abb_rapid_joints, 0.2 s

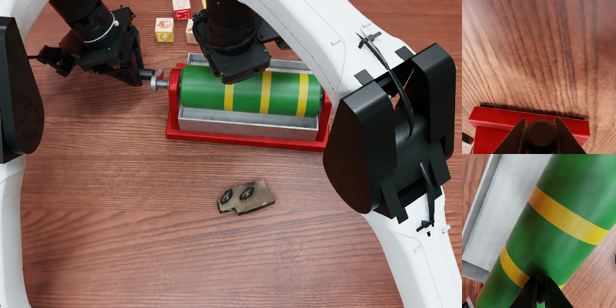R joints 34 137 134 -87 0 98, 391 1 128, 2 1 -100, -91 -41 -2, 6. L joints -4 142 123 -78 22 -89, 444 150 54, -14 -38 -91, 99 -10 -12, 18. Camera -2 2 715, 42 0 -91, 0 -100 0
T_ROB_R: MoveAbsJ [34.4,136.9,134.5,-86.5,-0.1,98.5], vmax, fine, tool0;
T_ROB_R: g_MoveTo 5.6;
T_ROB_L: MoveAbsJ [-4.1,141.8,122.8,-78.0,22.4,-89.0], vmax, fine, tool0;
T_ROB_L: g_MoveTo 18.1;

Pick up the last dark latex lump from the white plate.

T_ROB_R: MoveAbsJ [34.3,138.0,136.4,-86.2,2.0,98.5], vmax, fine, tool0;
T_ROB_R: g_MoveTo 0.3;
T_ROB_L: MoveAbsJ [-4.2,147.8,146.8,-90.3,21.7,-89.7], vmax, fine, tool0;
T_ROB_L: g_MoveTo 13.6;
